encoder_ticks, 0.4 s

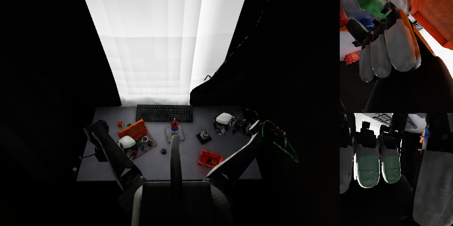R joints -79 -40 75 -16 59 -17, 402 -302 106, -31 59 -75, -88 -47 -1, 29, tips 37 97 76, 40 45 84, 18 74 8, 34 71 -5, 48 69 -18. L joints 102 -53 58 -2 -81 44, 255 271 20, -34 -58 -74, 86 -51 1, 29, tips 29 -96 89, 32 -45 95, 16 -73 20, 28 -76 2, 48 -71 -4. Camera -169 15 1170, 55 1 -83, 2 -100 0
1147,1593,2903,1864,2717,1859,29,37,97,76,40,45,84,18,74,8,34,71,-5,48,69,-18,3207,1441,2713,2031,1125,2554,29,29,-96,89,32,-45,95,16,-73,20,28,-76,2,48,-71,-4

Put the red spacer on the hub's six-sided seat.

957,1479,3042,1978,2872,1853,15,37,97,76,40,45,84,18,74,8,34,71,-5,48,69,-18,3203,1437,2713,2025,1130,2558,18,29,-97,89,32,-45,95,16,-73,20,28,-76,2,48,-71,-4
